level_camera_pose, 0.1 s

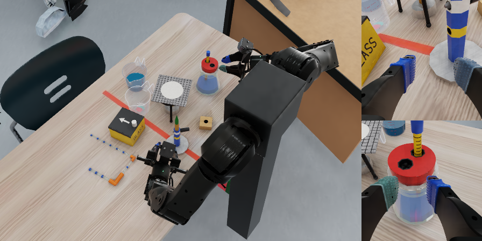R 162 1068 971, -90 35 26, 28 0 96, 31. L -42 1151 670, 13 33 94, 95 22 -21, 41. Camera 1206, 1 83 56, 100 -1 0
R541767493410535526528500596031 L489788417513533594595522479041

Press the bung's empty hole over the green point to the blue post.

R540767492410534525527500596032 L486788416518540590590530469042
